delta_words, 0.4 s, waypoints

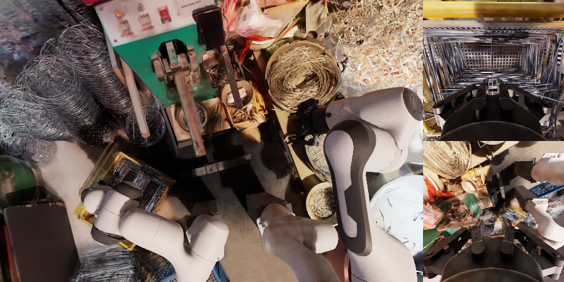R 254 783 129, -44 90 1, -4 0 -100, 50. L -534 1519 -154, 14 99 -7, 51 -1 86, 20. Camera 1752, 0 99 10, 100 0 0

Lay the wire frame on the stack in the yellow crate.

R right 0 tipaway 0 L right 7 down 5 near 5 tipnear 1 tipright 1 close 1
